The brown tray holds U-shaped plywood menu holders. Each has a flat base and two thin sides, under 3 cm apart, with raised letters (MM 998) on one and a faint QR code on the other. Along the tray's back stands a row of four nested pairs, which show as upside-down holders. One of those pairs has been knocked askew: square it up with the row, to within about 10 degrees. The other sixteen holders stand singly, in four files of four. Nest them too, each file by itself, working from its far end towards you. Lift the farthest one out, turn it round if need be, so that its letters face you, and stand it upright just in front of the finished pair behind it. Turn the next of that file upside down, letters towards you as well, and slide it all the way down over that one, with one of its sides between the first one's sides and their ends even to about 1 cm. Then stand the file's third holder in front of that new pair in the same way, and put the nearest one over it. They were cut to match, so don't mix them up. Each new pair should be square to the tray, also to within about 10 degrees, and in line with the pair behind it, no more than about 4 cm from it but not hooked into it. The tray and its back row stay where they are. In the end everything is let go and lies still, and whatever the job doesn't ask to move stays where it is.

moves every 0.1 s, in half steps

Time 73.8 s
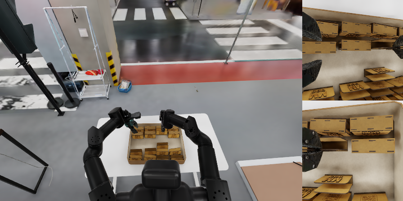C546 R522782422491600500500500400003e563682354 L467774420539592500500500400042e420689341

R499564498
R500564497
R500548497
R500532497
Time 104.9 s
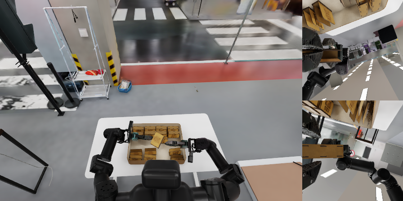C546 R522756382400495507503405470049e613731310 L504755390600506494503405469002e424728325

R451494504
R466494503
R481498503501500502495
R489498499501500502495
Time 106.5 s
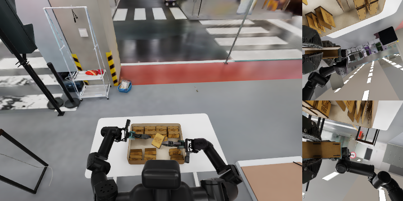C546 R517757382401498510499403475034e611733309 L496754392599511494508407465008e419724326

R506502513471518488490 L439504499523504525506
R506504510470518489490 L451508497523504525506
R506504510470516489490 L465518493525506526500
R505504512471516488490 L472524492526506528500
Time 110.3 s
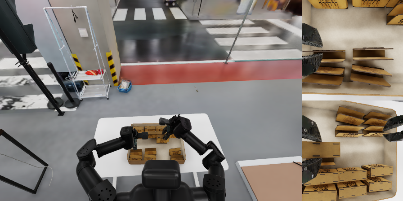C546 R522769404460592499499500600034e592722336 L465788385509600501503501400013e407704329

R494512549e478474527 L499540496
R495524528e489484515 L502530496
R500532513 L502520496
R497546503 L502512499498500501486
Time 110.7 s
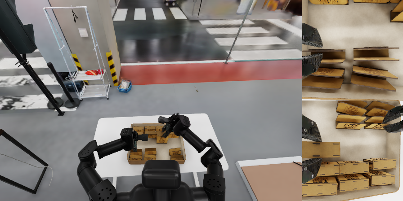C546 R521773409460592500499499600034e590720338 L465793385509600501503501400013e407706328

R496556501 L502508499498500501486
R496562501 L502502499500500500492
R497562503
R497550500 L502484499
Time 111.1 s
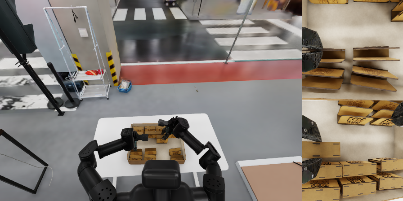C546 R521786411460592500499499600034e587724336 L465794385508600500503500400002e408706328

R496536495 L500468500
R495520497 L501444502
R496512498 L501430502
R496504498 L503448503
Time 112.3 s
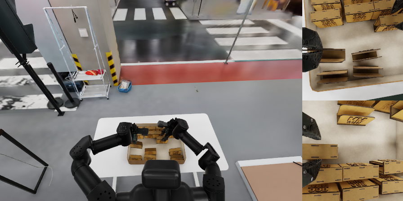C546 R521789410460592499499500600042e586725336 L467766389509599509488510401002e403694328

R501466504 L489500499505558506498
R504488505 L487500500503516503498
R506482500 L497500500504540505498
R504482499 L500500500504544505498
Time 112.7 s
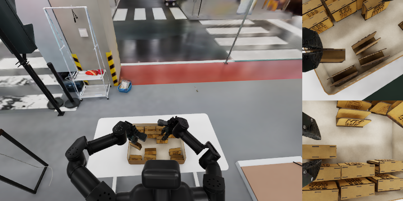C546 R520783410460592499499500600042e587723337 L466766389509599509449512415002e399690325

R503476500 L491500502505552506498
R506482500 L497500500504546505498
R504478502 L491500502505552506498e499506498
R504476499 L496500501506568508498e505506503
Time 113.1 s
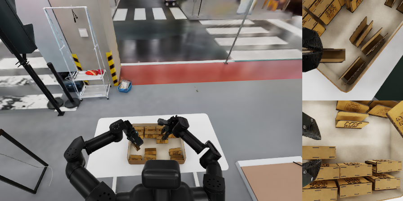C546 R520780409460592499499500600042e588722337 L466766388508599509418512444002e398690324

R504476499 L495500504505560506498
R506482500 L500498506504558505498
R506484500 L501498504505560506498
R504484502 L498498504505560506498
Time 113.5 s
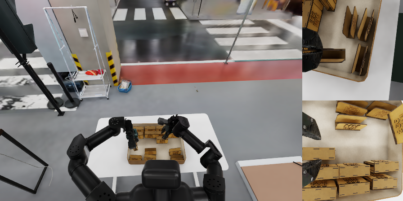C546 R520776408460592499499500600042e589722337 L466766388509599508401510487002e402689328

R504486502 L500498503504542505498
R504488502 L497498505507558505498e528502524
R506486500 L501500502508592506498e547504537
R504490502 L502496506509600508498
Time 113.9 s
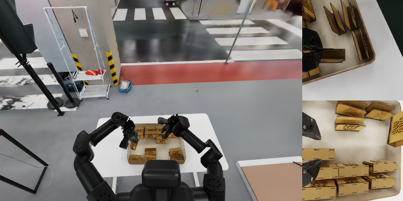C546 R520774408460592499499500600042e589721338 L465767388509599509409504542002e408688333

R504494505 L504494505509600508498
R505496503e507488505 L507494505509600508498
R504498502e507488505 L500492503510616512498
R504498502 L495488504513640515498e471384478
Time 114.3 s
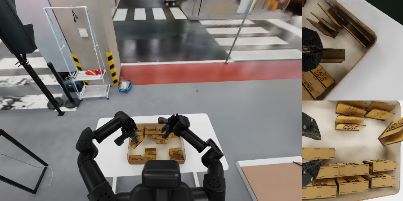C546 R521774408460592500499500600042e590720338 L467768389511599509433500574002e412686336

L492482499514664520498e462372464
L486480480508644522498e466392466
L480484454498616525498e473418471
L474494444494580524498e482446479
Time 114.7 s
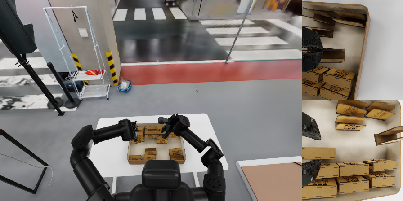C546 R521774408460592500499500600042e590720338 L468766392512599511488490599002e408673333

L477500464494536515498e490474488
L492500491498508504498
hold
hold
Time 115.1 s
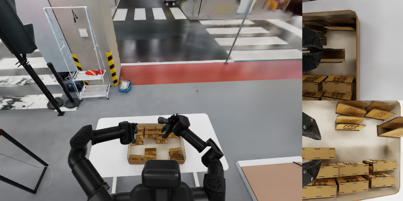C546 R521774408460592500499500600042e590720338 L466766389509599509498491600002e409670333

hold
L503508526495500510498
L503518553490502522498
L504524564491502523498
L501530560491500521498
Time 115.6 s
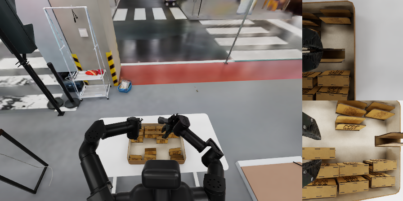C546 R521774408460592500499500600042e590719338 L466770399496600502500498600002e422670341

L499544545495500512498
L500556534
L496566519
L499568514
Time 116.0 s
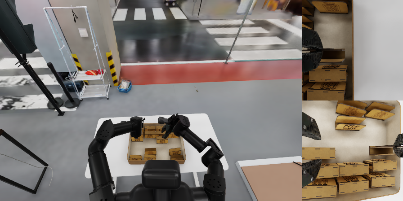C546 R521774408460592500499500600042e590719338 L466779405492600501500499600002e430676345

L500570503
L500572497
L500554497
L500534497
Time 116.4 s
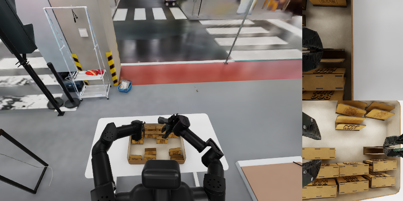C546 R521774408460592500499500600042e590720338 L466793405492600500500500600002e433685346

L501512502498500501514
L501502502498500501510
R477502485500500500472 L501498502500500500507
R453504469500500500472
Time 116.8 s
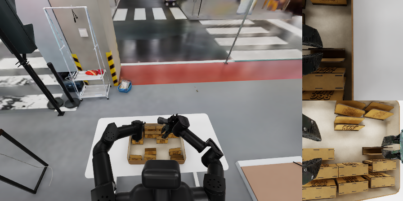C546 R518774406460592500500500600030e589720338 L466793406491600500500500600011e434685346

R435508460500500500478 L499486498
R435508460500500500491 L500472500
R437508459 L500450500
R438508461498500501500 L502436499
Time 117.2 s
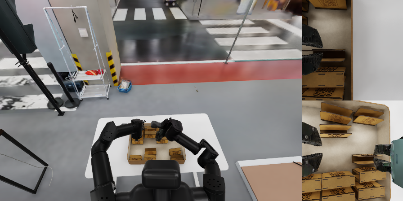C546 R506775399460592500501500600016e584723338 L466786405491600500500500600011e431681345

R445510466 L481440490503490495538
R451508470 L461452478505482490538
R458508472501500502500 L451460470505480490528
R454508471 L459458470505478488511
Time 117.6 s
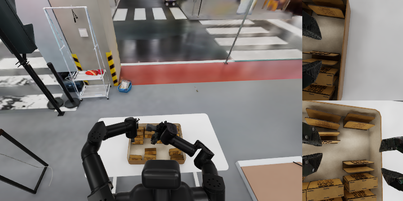C546 R497777393460592501502500600016e578726338 L458777401497600502487498599046e420675340

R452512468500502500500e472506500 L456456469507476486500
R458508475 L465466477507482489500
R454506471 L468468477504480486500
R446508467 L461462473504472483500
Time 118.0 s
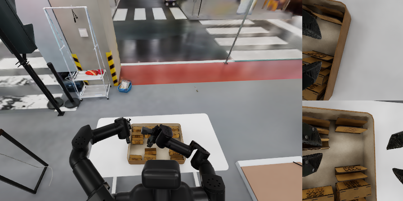C546 R488779387460592501503500600016e573727338 L449770395506600506470496595048e406674331

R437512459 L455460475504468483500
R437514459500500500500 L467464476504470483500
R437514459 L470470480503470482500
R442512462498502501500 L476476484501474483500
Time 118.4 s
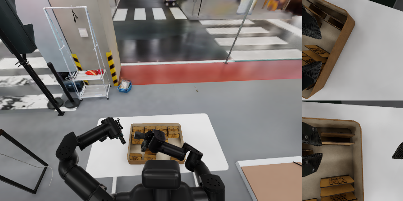C546 R476781380460592501504500600016e563729336 L442763390516598511449499586048e395675321

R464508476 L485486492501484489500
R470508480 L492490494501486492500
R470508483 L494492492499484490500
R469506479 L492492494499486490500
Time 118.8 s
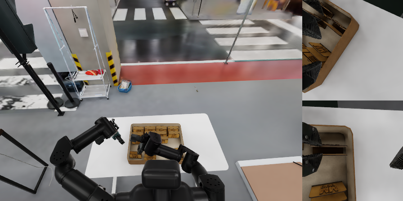C546 R469783375460591501504501600016e558731335 L440760389522597513440503580048e392676317

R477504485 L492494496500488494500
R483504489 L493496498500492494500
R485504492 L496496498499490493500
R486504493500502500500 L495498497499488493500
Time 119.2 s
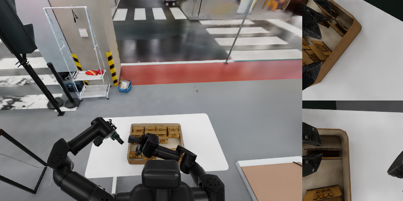C546 R466783373460591501504501600016e555731334 L439760388525596514435506575048e390677314

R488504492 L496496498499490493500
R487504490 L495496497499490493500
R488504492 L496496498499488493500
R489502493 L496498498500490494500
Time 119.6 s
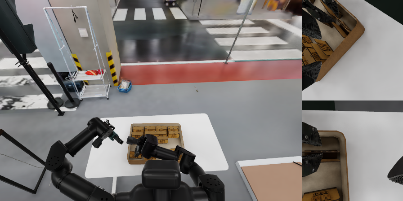C546 R464784372460591502505501600016e554731334 L438759388529594516430510570048e388678312

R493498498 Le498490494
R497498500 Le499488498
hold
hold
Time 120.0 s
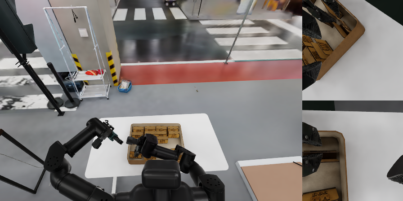C546 R464784372460591502505500600016e554730334 L437759387529594517429510569048e388677311

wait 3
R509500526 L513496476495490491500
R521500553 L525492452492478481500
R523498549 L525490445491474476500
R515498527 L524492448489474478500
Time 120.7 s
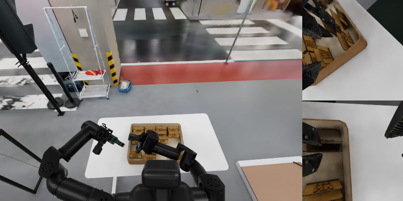C546 R466784379460592502505500600016e555729336 L442757379539591517421524557048e384679304

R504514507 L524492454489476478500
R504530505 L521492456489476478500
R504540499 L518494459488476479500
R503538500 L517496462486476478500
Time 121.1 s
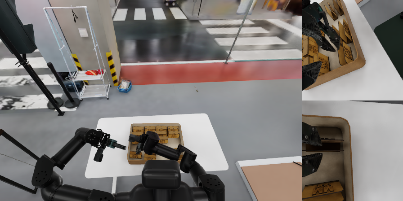C546 R466789379460591501505500600016e555730335 L447755371549585517418539542048e381680296

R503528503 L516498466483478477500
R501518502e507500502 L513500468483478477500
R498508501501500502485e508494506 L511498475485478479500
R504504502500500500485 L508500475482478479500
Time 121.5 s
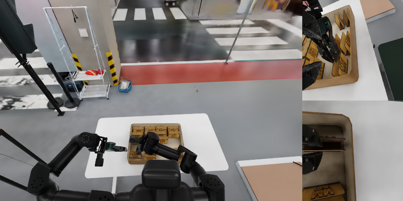C546 R466794379459591502505501600006e556731335 L451754364562577517421558520048e379683289

R504500502500500500491 L509500479481478477500
R501498502 L504502483480478480500
R503482503 L503502485480480480500
R501466502 L501500489479482478500
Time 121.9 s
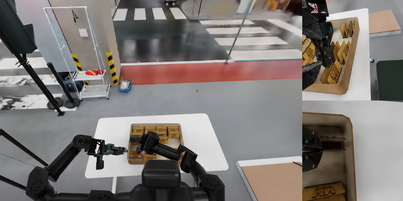C546 R467791379459591501505501600003e556730335 L452753361571569516430572500048e378684285

R500446503 L499502493478482477500
R500434503 L500502494478482477500
R500428503 L502504496476482478500
R500428503e506460529 L500504497473484478500
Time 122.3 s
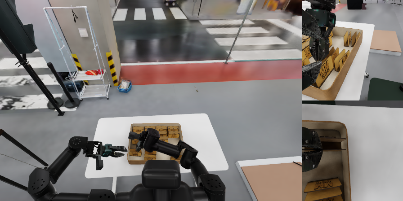C546 R467779379459591501505501600003e557725339 L453753361580558516445581479048e379686285

R498428504502500512499e527476519 L497504497473484478500
R499426508504498523499 L499504498473484478500
R510432502500498531499 L499506496471486478500
R516436491498498538499 L497506497471488478500
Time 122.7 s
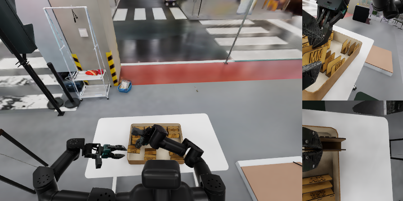C546 R467764379444583501503500600003e566725339 L453752361587546514463583457048e379688289

R534452479497498539499 L497506497471488478500
R551466470498498538499 L499506498471488478500
R552478469498500538499 L497506497471490478500
R548482470497500539499 L499506496469492479500e510530518
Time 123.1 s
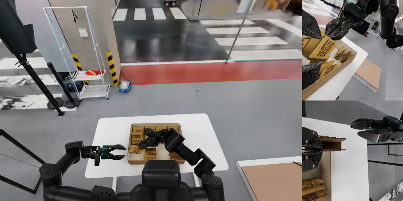C546 R474755373422563499500501600003e582737325 L453752361593534513481576438048e381691294

R542488475497500539499e566548408 L499506496469492479500e510532518
R539492481497500537499e554538410 L500504497469492476500
R534494484497500537499 L500506497469494479500
R528494484498498538499 L499508496468496480500
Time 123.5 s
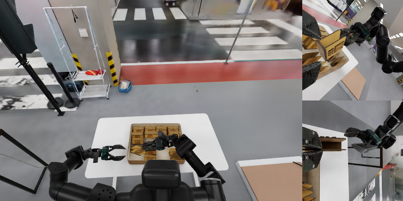C546 R480751369407538497497501600003e591746307 L453752361597520511496562422048e383697298

R527500488497500537499 L499506496466498479500
R524502491497500537499 L500506494466498479500
R518500490497500537499 L519504495469500479500e506526498
R513502494495500531499 L534498497475500482500e502522490
